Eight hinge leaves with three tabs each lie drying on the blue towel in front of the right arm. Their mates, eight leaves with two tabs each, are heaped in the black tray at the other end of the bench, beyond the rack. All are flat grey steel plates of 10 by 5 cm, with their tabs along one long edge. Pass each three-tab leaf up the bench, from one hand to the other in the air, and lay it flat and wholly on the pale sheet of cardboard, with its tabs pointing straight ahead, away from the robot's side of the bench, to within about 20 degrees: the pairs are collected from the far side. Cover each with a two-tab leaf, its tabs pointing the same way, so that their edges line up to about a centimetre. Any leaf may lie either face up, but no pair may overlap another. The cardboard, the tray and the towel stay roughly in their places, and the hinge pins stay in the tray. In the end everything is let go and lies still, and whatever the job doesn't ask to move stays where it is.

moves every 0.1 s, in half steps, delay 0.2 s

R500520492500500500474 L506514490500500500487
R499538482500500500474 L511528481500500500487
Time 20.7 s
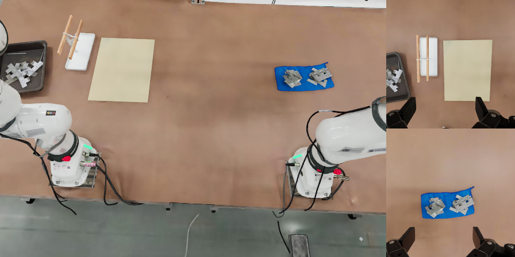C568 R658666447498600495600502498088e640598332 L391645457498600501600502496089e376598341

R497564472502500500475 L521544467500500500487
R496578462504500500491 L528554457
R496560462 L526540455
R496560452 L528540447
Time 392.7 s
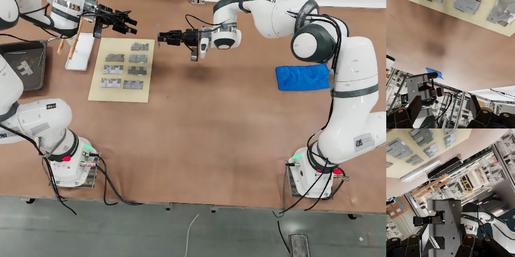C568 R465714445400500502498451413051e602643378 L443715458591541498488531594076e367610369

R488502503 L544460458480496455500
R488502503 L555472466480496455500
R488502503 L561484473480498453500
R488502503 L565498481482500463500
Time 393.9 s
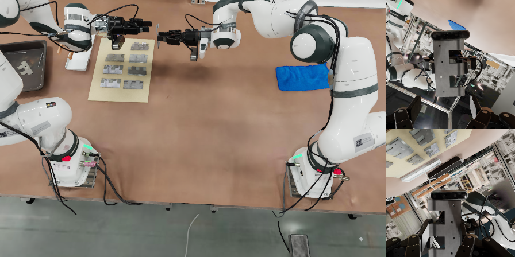C568 R465714445400500502498451413051e602644379 L461703450600500498502546589076e365615375

R490504500 L528520507
R492504500 L530520507
R492504500 L532520507
R492502500 L526520507
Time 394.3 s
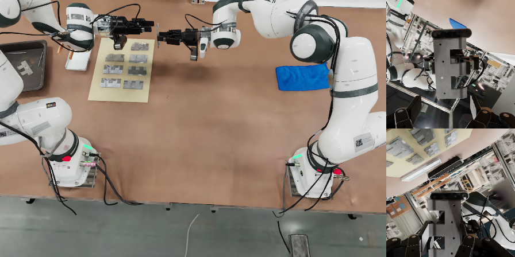C568 R464714445400500502498451413051e602644379 L464703449600499498502546589076e366615376

R492502500 L520520507
R492502500 L514520507
R492502500 L512520509
R492502500 L512516507
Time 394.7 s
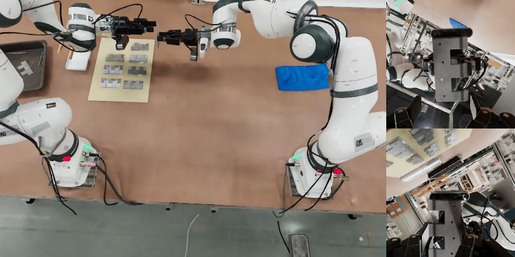C568 R464714445400500502498451413051e602644379 L466703449600500498502546589076e366616376

R492502500 L510512506
R494504500 L506508504
R496504502 L504504502
L504504502
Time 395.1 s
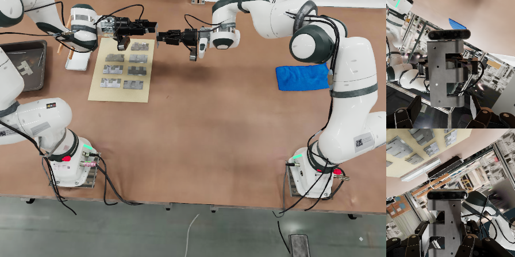C568 R463714445400500503498451413051e601644378 L467705450600499498502547588076e366617378

L504504500
L504504500
L504504500
L504504500
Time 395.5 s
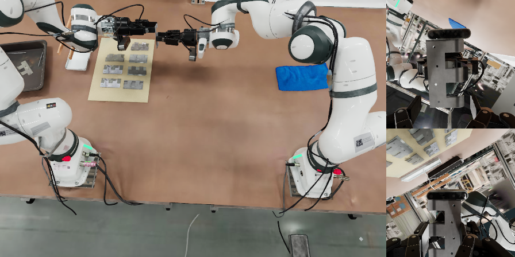C568 R463714445400500503498452413051e601645378 L467705450600499498502547588076e366617378

L504504500
L504504500
hold
hold
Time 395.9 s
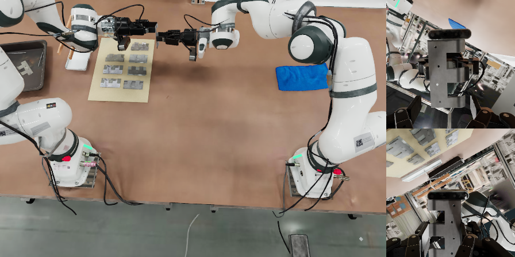C568 R463714446400500503497452412051e601645378 L467705450600500498502547588076e366617378

hold
hold
hold
hold
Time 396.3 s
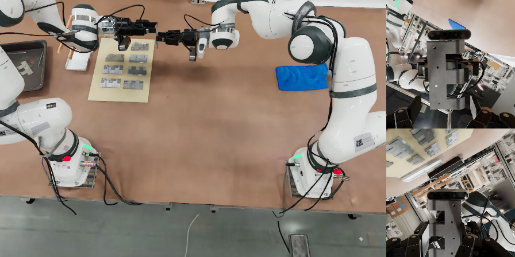C568 R463714446400500503497452412051e601645378 L467706450600500498502548588076e366617378

hold
hold
L494502500
L490504500
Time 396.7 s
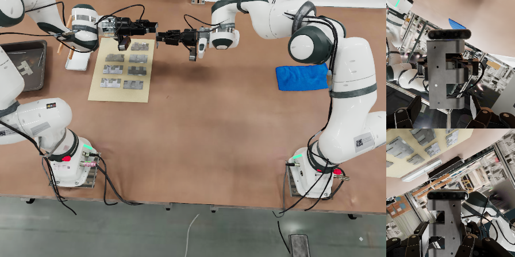C568 R463714446400500503497452412051e601645378 L467706451600500498502548588076e366618378

L490504500
L490502500
L490502500
L490502500
L490502498
L490502498
L492502498
L492502498
L494502496
L494502496
L494502496
L494500496
L494500496
L494500496
L494500496
L494500496
L494500496
L496500496
L496500494
L498500494
